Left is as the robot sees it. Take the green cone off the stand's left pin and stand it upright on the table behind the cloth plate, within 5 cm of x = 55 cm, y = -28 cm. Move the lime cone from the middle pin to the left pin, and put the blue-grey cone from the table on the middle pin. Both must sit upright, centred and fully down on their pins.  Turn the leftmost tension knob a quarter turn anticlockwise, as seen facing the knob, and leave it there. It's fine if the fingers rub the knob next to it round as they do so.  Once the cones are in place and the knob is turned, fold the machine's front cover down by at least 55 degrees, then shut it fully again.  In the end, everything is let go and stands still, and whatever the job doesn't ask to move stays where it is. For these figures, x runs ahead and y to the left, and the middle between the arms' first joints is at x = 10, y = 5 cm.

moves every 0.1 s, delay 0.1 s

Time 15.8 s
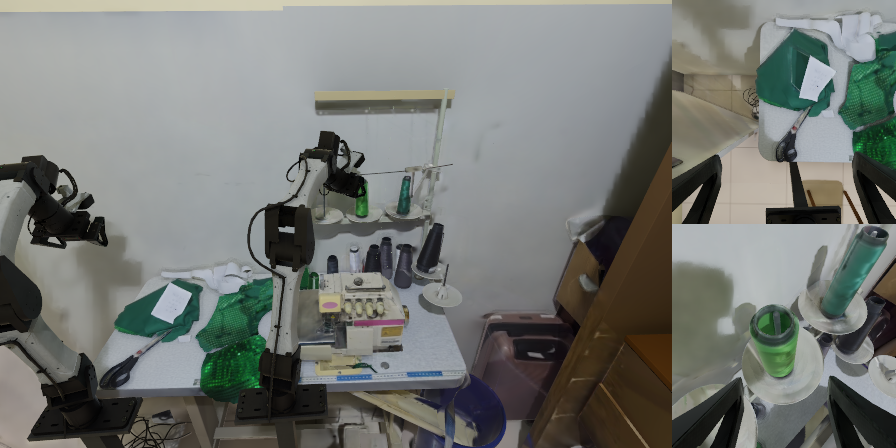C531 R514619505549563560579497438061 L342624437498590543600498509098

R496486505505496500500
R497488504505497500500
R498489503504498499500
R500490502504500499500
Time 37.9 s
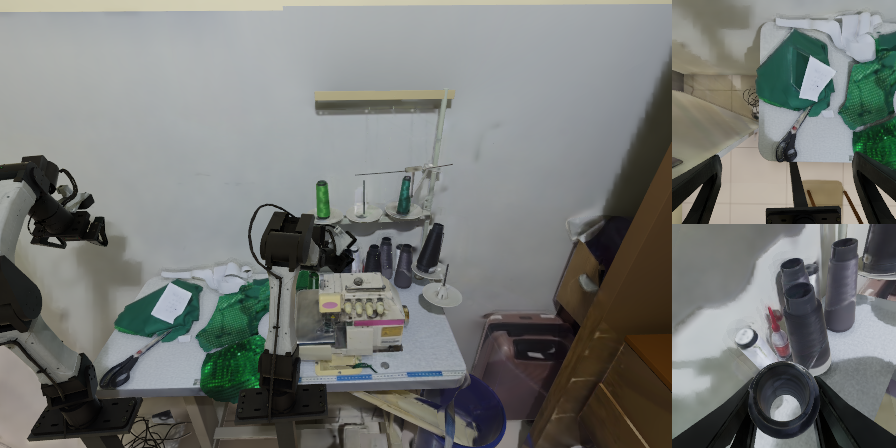C531 R511672498558543569568521430040 L342624437498590543600498509098

R496444475488483490500
R492442473485484490500
R487433475485488490500
R486423480487492490500
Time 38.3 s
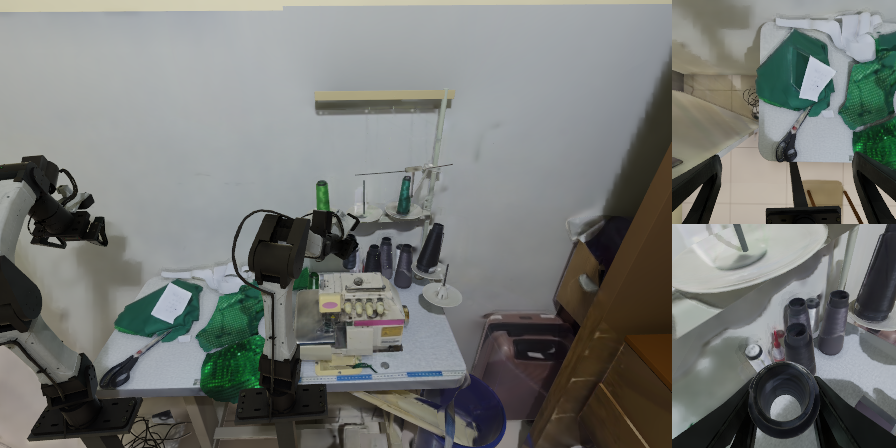C531 R511656492553544573578509438040 L342624437498590543600498509098

R485417486491495491500
R485418487493498492500
R485424492495500493500
R488427495496501493500
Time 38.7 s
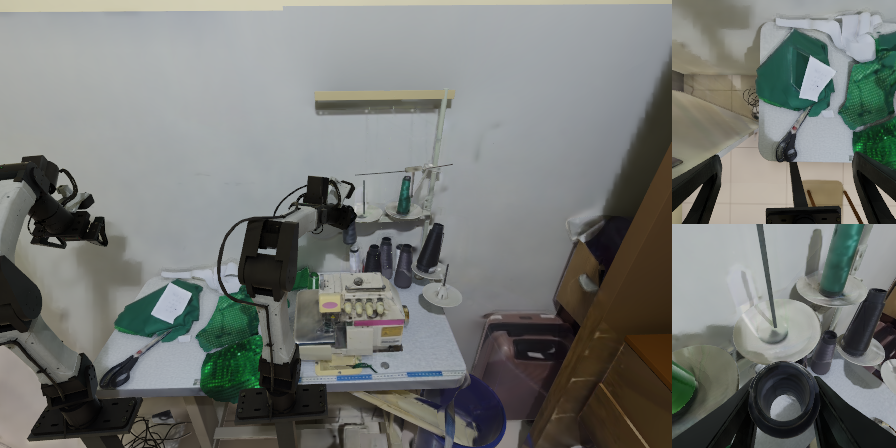C531 R508629492552542574582500442040 L342624437498590543600498509098

R495429500499502493500
R500434507500502494500
R506444515501501495500
R509449519502501496500
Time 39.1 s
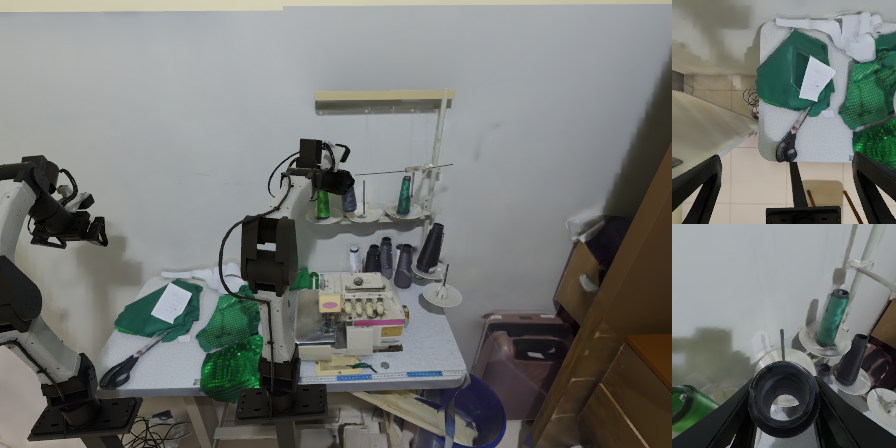C531 R507603496555534576581498442040 L342624437498590543600498509098

R512456520503500496500
R514460521505500496500
R517471518505500497500
R518478517504500498500
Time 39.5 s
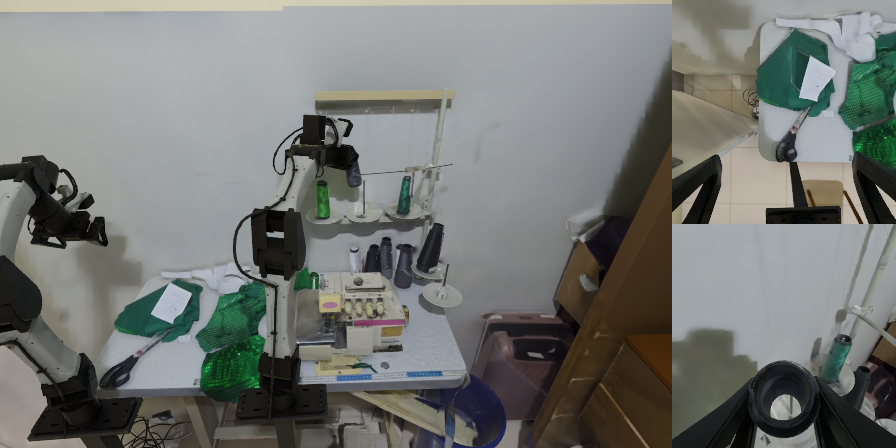C531 R511588506557527578581498441040 L342624437498590543600498509098

R513485512503500499500
R509487509503500499500
R503491502
R500491498
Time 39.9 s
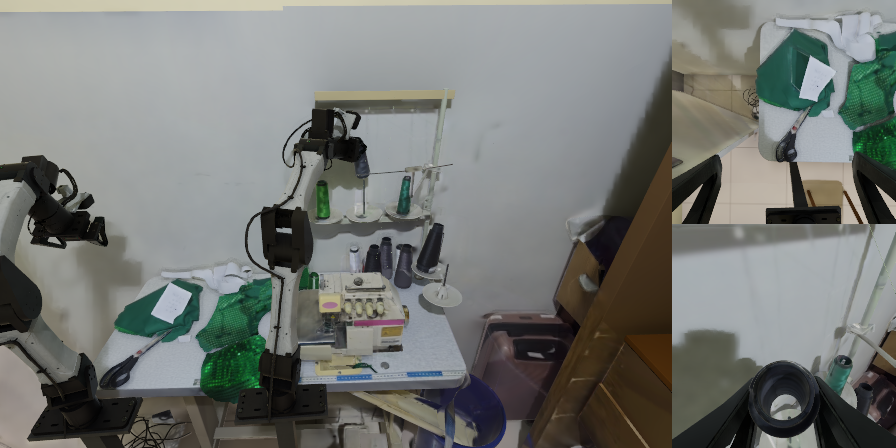C531 R516585511558524578580499440040 L342624437498590543600498509098

R499492496
R499491496
R499491496
R499491496
R500493496
